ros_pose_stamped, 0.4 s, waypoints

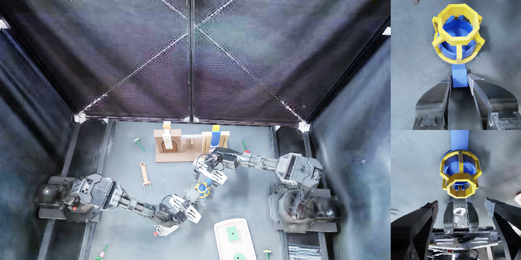R 78 -68 93, -28 20 -94, -57 -82 0, 61. L 19 -29 17, 55 -38 -74, -56 -83 0, 19. Camera -240 -37 1267, 44 1 -90, 4 -100 1
right_pose: {position: {x: 0.0777, y: -0.0681, z: 0.0926}, orientation: {x: -0.940, y: 0.293, z: 0.165, w: 0.054}}
right_gripper: {position: 0.0615}
left_pose: {position: {x: 0.0186, y: -0.0289, z: 0.0169}, orientation: {x: 0.893, y: -0.274, z: 0.342, w: 0.107}}
left_gripper: {position: 0.0193}

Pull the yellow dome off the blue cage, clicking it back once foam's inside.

right_pose: {position: {x: 0.0731, y: -0.0650, z: 0.0692}, orientation: {x: -0.940, y: 0.294, z: 0.166, w: 0.056}}
right_gripper: {position: 0.0622}
left_pose: {position: {x: 0.0178, y: -0.0280, z: 0.0149}, orientation: {x: 0.893, y: -0.275, z: 0.339, w: 0.105}}
left_gripper: {position: 0.0000}
